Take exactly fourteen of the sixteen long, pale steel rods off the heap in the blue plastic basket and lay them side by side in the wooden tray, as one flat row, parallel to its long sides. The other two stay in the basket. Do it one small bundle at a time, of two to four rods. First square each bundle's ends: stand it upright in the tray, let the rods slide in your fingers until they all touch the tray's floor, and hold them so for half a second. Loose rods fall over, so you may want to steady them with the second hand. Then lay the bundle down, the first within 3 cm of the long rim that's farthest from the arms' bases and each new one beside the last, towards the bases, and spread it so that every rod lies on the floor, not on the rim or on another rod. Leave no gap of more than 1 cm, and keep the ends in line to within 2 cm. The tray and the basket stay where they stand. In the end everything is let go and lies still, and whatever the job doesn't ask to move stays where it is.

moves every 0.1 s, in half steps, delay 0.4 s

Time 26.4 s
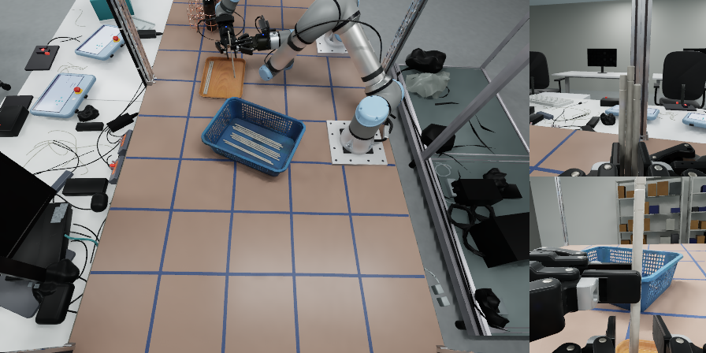C561 R471718536521515403402505480036 L470706540402505480480500598018

hold
hold
hold
R500500500500500500473 L500502498
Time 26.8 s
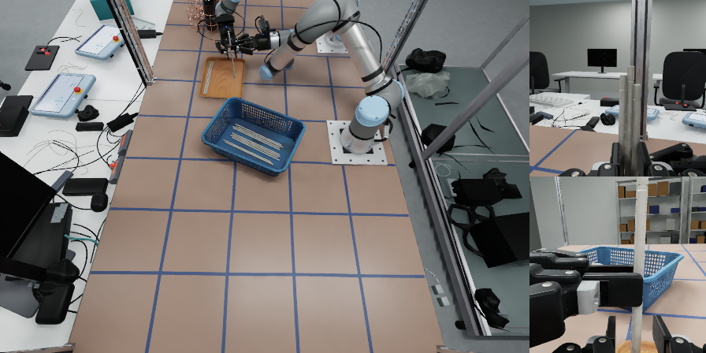C561 R471717536521515403402505480036 L470706540402505480480500598018

R500502500500500500473 L500506500
R500502500500500500473 L500506500
R500504500 L500506500
R500504500500500500480 L498508500500500500514
R500504500500500500495 L498506500500500500505
L496506500500500500505
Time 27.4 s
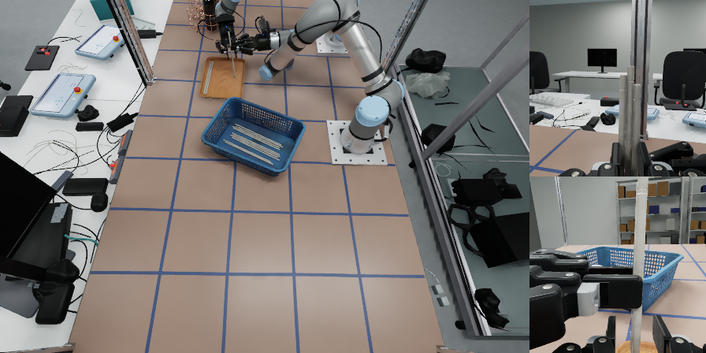C561 R471717536521515403402505480032 L470706540402505480480500598018

L492502500500500500505
L492500500
L494500500
hold
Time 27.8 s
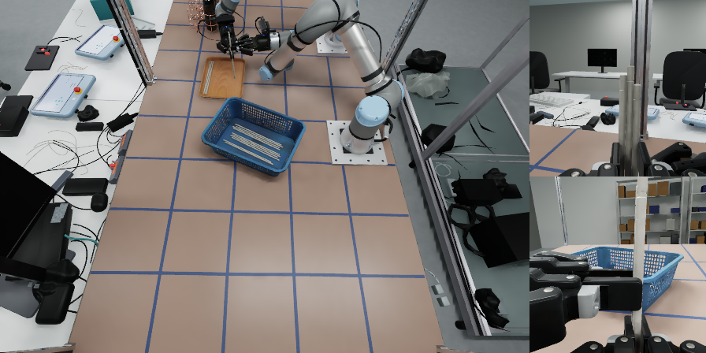C561 R471717536521515403402505480009 L470707540402505480480500598021

hold
hold
hold
hold
